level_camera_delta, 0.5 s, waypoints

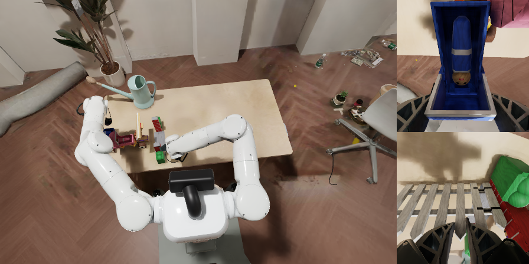R -175 1177 547, -17 87 47, -93 1 -36, 14. L -614 1127 600, -42 91 -7, 15 0 -99, 61. Camera 1304, -2 89 46, 100 2 0

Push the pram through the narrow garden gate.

R491500518499461501486 L500500500500500500459
